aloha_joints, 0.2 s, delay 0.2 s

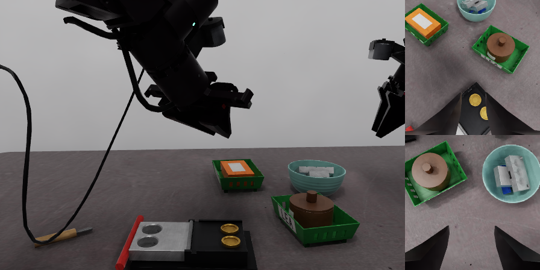R joints -19 111 106 -84 -25 -88, 373 -358 170, 15 39 -91, 93 -37 -1, 49. L joints -57 92 78 -32 -8 -7, 270 -53 195, 48 -50 -72, -72 -69 0, 26. Camera -224 4 307, 97 -7 -23, -7 -100 0
[-0.989, 1.609, 1.364, -0.563, -0.136, -0.114, 0.28, -0.340, 1.930, 1.857, -1.469, -0.444, -1.533, 0.53]

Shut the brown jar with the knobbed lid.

[-0.984, 1.598, 1.367, -0.576, -0.129, -0.097, 0.28, -0.340, 1.930, 1.857, -1.469, -0.444, -1.533, 0.53]
